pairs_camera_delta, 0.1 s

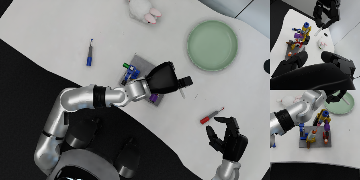R 238 100 1073, -60 -66 45, 50 -75 -44, 28, tips -10 56 134, -11 92 132, -47 33 64. L 133 -16 1082, 50 5 86, 85 -19 -48, 15, tips 4 70 123, 6 93 129, 44 39 55. Camera 1392, 0 -7 -100

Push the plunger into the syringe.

R: position x=+0 y=+0 z=+0 grip=+7 thumb thumb_x=+0 thumb_y=+1 thumb_z=+0 index index_x=+0 index_y=+0 index_z=+0 middle middle_x=+0 middle_y=+0 middle_z=+0 | L: position x=+0 y=+20 z=-3 rotation rx=+14.6 ry=-12.7 rz=+3.7 grip=-15 thumb thumb_x=+0 thumb_y=-1 thumb_z=+0 index index_x=+0 index_y=+0 index_z=+0
